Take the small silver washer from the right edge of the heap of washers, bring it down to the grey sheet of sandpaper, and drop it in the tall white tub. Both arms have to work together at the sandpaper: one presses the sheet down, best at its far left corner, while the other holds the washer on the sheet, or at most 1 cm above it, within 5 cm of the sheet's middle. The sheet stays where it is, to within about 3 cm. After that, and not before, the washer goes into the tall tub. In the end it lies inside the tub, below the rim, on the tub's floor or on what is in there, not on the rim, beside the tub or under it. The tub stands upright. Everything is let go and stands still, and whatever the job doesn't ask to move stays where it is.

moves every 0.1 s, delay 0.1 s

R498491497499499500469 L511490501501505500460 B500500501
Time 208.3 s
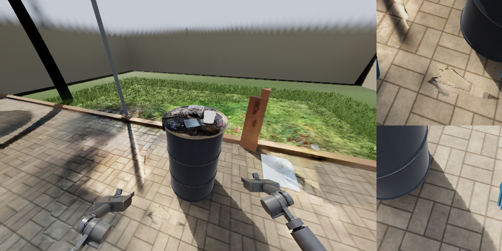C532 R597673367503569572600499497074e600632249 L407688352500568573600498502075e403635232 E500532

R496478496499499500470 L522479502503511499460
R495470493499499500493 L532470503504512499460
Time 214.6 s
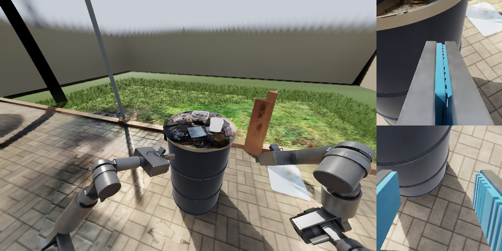C532 R585605345497577564600499506043e605605288 L483615359561549562571499430000e405621276 E500532

R500497501 B517507498
R499498501 B517507499
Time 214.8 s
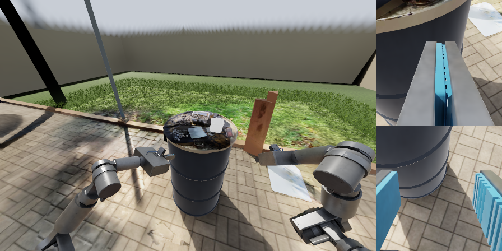C532 R585605345497577564600499506043e605605288 L483615359561549562571499430000e405621276 E500532

R499498501 B517507499
R500497501 B517507498
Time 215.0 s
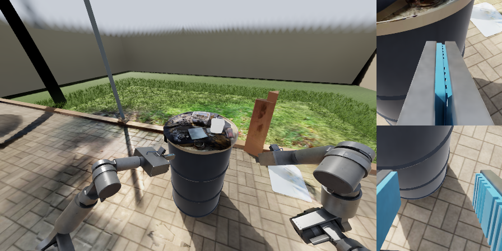C532 R585605345497577564600499506043e605605288 L483615359561549562571499430000e405621276 E500532

R500497501 B517506498
R499498501 B517506498
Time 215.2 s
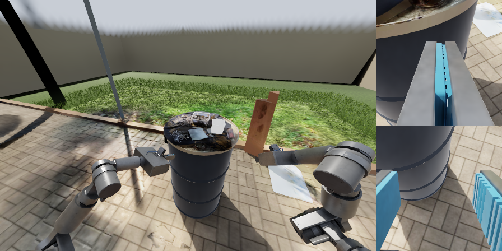C532 R585605345497577564600499506043e605605288 L483615359561549562571499430000e405621276 E500532

R499498501 B517507498
R500497500 B517507498
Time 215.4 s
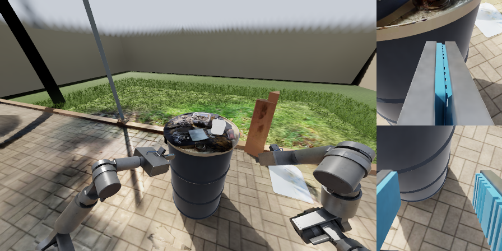C532 R585605345497577564600499506043e605605288 L483615359561549562571499430000e405621276 E500532

R500497500 B517507498
R499498501 B517507499
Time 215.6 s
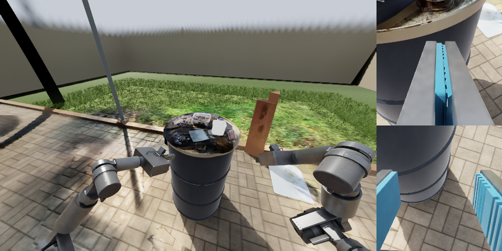C532 R585605345497577564600499506043e605605288 L483615359561549562571499430000e405621276 E500532

R499498501 B517507499
R500497501 B517507499
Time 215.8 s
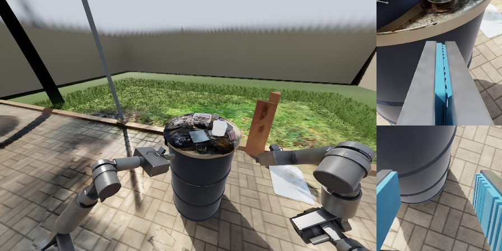C532 R585605345497577564600499506043e605605288 L483615359561549562571499430000e405621276 E500532

R500497501 B517507498
R499498501 B517507498
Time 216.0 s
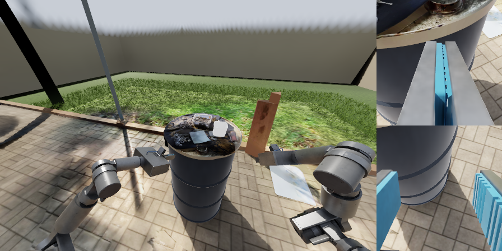C532 R585605345497577564600499506043e605605288 L483615359561549562571499430000e405621276 E500532

R499498501 B517507498
R500497501 B517507498
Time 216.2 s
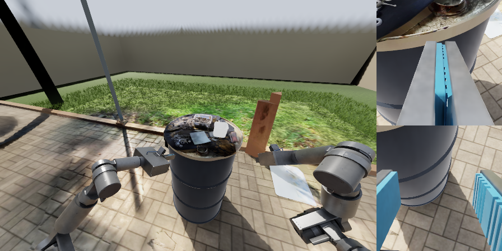C532 R585605345497577564600499506043e605605288 L483615359561549562571499430000e405621276 E500532

R499497501 B517507499
R499498500 B517507499
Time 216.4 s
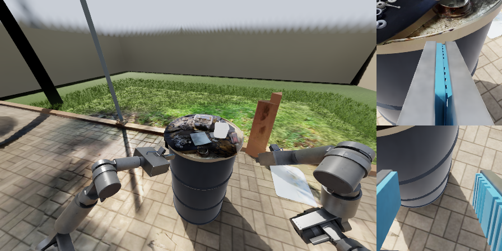C532 R585605345497577564600499506043e605605288 L483615359561549562571499430000e405621276 E500532

R500498500 B516507498
R500497501 B516507498
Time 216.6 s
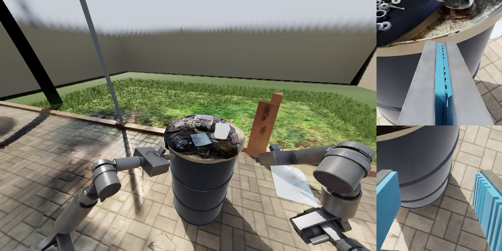C532 R585605345497577564600499506043e605605288 L483615359561549562571499430000e405621276 E500532

R499497501 B516506498
R499497501 B517506498
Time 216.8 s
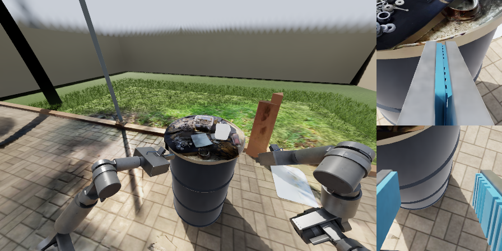C532 R585605345497577564600499506043e605605288 L483615359561549562571499430000e405621276 E500532

R500498501 B517507499
R500498501 B517507499
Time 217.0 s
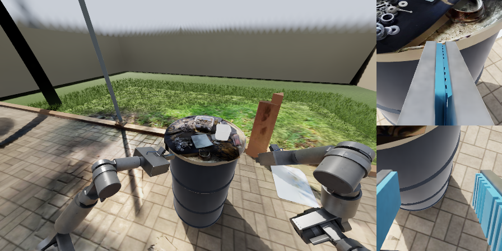C532 R585605345497577564600499506043e605605288 L483615359561549562571499430000e405621276 E500532

R499497501 B517507499
R499497501 B517507498
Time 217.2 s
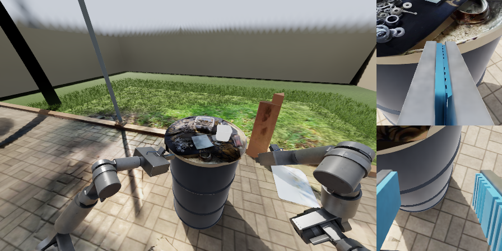C532 R585605345497577564600499506043e605605288 L483615359561549562571499430000e405621276 E500532

R500497501 B517507498
R500497501 B517507498
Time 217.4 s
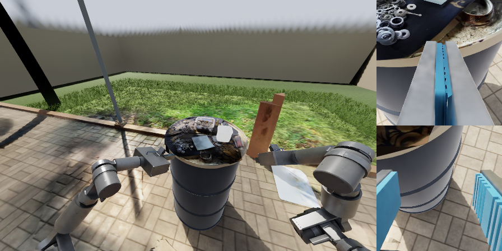C532 R585605345497577564600499506043e605605288 L483615359561549562571499430000e405621276 E500532

R499498500 B517507498
R499498500 B517507498
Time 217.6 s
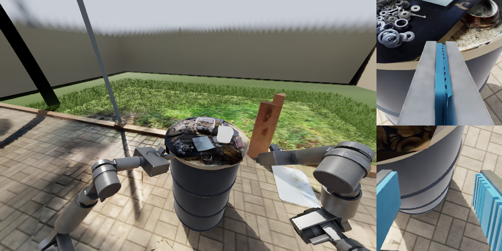C532 R585605345497577564600499506043e605605288 L483615359561549562571499430000e405621276 E500532

R500497501 B517507499
R500497501 B517507499
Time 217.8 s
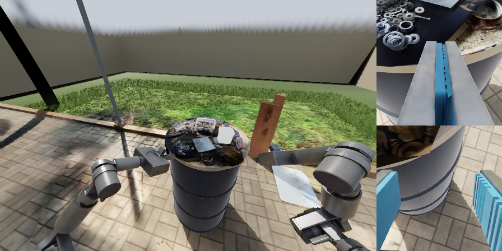C532 R585605345497577564600499506043e605605288 L483615359561549562571499430000e405621276 E500532

R499498501 B517507499
R499498501 B517507498
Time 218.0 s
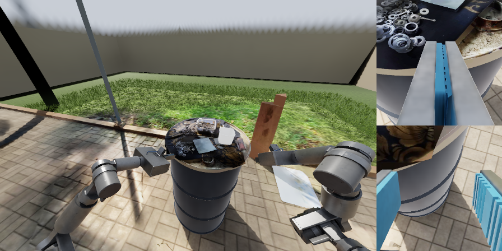C532 R585605345497577564600499506043e605605288 L483615359561549562571499430000e405621276 E500532

R500497501 B517507498
R499497501 B517507498
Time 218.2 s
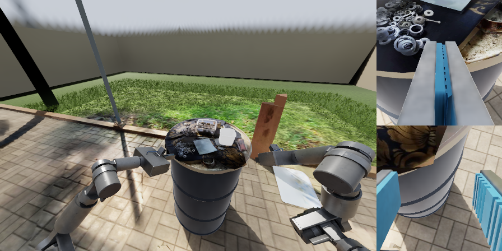C532 R585605345497577564600499506043e605605288 L483615359561549562571499430000e405621276 E500532

R499498501 B517507498
R500498500 B517507498
